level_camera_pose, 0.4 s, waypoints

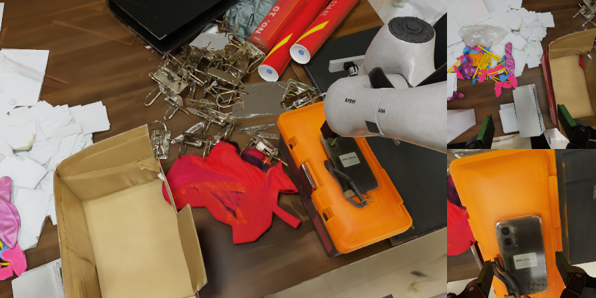R 283 808 453, -1 100 1, 96 0 27, 87. L -439 557 144, -15 88 46, 94 -2 33, 88. Camera 1049, 0 89 46, 100 0 0
R571702363499600501596500527087 L390639286485588546594498533088

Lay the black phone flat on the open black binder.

R570715364500600500596500528087
